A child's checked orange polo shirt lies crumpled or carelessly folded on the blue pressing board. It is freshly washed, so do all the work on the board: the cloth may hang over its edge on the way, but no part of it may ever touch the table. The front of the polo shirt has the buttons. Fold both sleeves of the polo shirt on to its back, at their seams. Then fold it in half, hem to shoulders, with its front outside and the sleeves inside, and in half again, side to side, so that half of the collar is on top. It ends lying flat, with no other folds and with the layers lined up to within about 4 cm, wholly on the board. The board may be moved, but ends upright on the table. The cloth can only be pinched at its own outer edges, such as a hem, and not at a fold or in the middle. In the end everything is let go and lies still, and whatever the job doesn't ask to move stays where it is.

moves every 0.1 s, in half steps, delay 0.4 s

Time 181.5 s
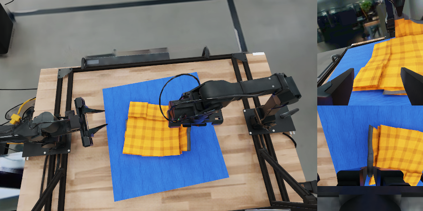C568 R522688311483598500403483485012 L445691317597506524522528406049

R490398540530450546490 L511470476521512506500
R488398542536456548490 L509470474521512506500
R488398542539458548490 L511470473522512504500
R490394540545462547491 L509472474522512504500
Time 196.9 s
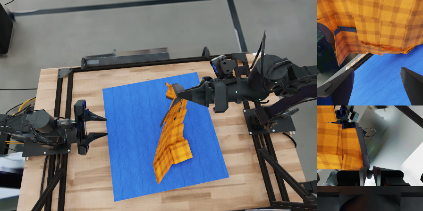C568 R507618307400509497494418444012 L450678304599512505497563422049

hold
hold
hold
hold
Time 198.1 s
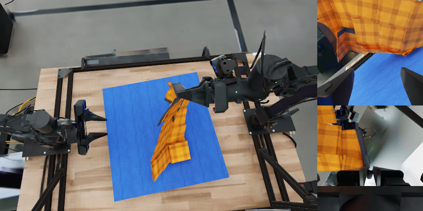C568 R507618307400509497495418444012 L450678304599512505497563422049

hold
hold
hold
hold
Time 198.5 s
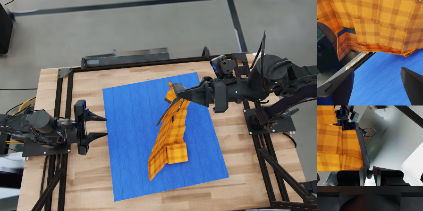C568 R507618307400509497495418444012 L450678304599512505497563422049

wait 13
R502488491504500505490 L502498511484496498500
R505476486508500509490 L501492521470494497500
R509460479512500514490 L502486534452488494500
R511452476513500515490 L501480538442486491500
R511452473515500517490 L500482543436486492500
R512452471515500517490 L502480544436486492500
R512450471517500518490 L502480544436486492500
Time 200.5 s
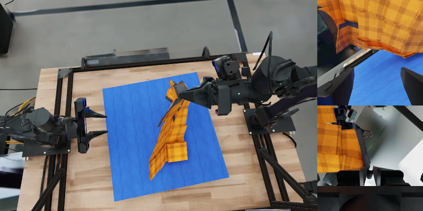C568 R508615305400505497498420440012 L450676307599511507501551414049

R511450473515500519490 L501482541436486492500
R511450473513500520490 L500482543436484492500
R509452472511500521490 L501482541438486493500
R510450470512498524490 L502482544438486493500
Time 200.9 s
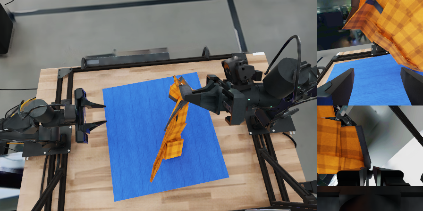C568 R510605299400493496508427432012 L450672315599508514513509401049

R512450471511498526490 L502480544437486490500
R510450470509498527490 L502482544437484490500
R510450470509500527490 L500482543436484492500
R509456474509500524490 L501484536445488493500
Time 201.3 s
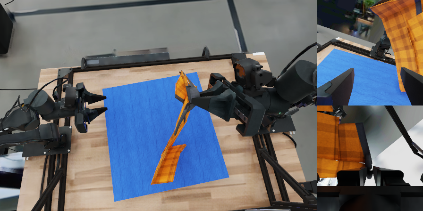C568 R512595294402479494518435426012 L450668324597511521524465409049

R509462479506498522490 L501486531452490494500
R505474484505498516490 L502492524466492495500
R504480488504500511490 L501492516475494496500
R502490494 L500496507488498499500
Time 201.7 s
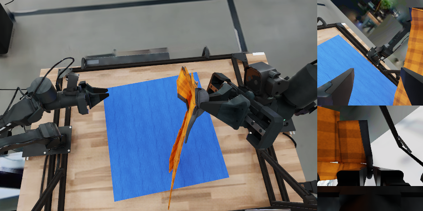C568 R514585287408462491530445422012 L451666333595517526530429437049

hold
hold
hold
hold
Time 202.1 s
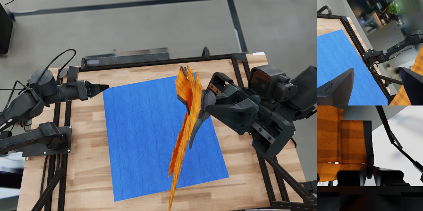C568 R515580284412453489536452420012 L451664337594520527531416456049

hold
hold
hold
hold
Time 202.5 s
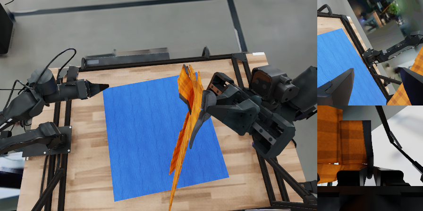C568 R515579284413453488536452420012 L451664337594520527531415457049

hold
hold
hold
hold
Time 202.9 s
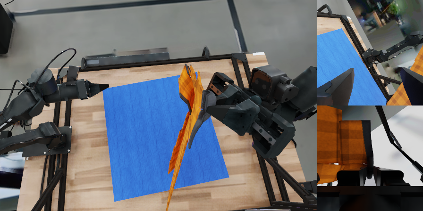C568 R515579284413453488536452420012 L451664337594520527531415456049

hold
hold
hold
hold
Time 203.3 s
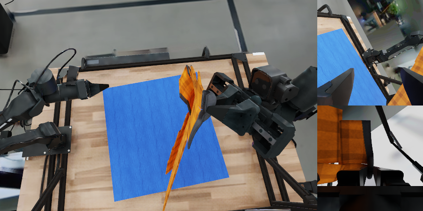C568 R515579284413453488536452420012 L451664337594520527531415456049

hold
hold
hold
hold
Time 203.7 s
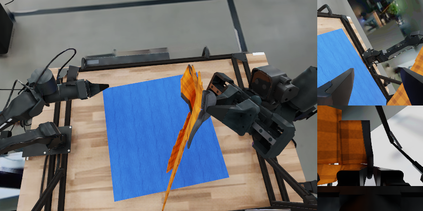C568 R515579284413453488536452420012 L451664337594520527531415456049

hold
hold
hold
hold
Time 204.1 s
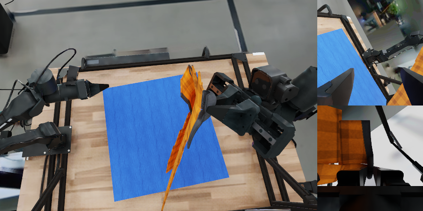C568 R515579284413453488536452420012 L451664337594520527531415456049

hold
hold
hold
hold
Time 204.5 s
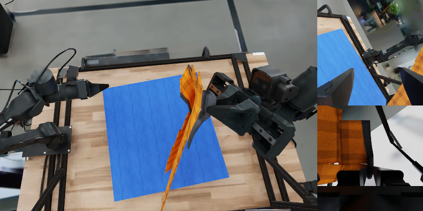C568 R515579284413453489536452420012 L451664337594520527531415456049

hold
hold
hold
hold
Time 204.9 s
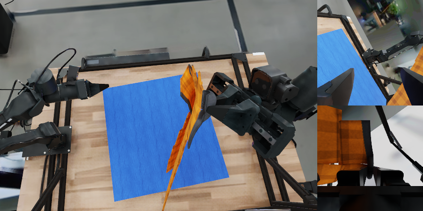C568 R515579284413453489536452420012 L451664337594520527531415456049

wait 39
L515484484506502492494
L530466467512504484494
L548446451517508475500
L558436441520510470500
L564434433523510467500
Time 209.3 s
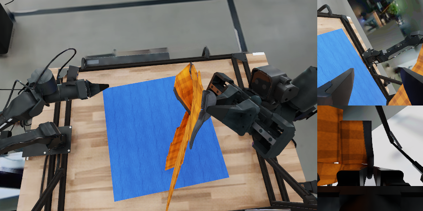C568 R515579284413453489536452420012 L452664336594520526530415456048

L563432434521508466500
L563432434521510466500
L563432434523510467500
L564432436523510467500
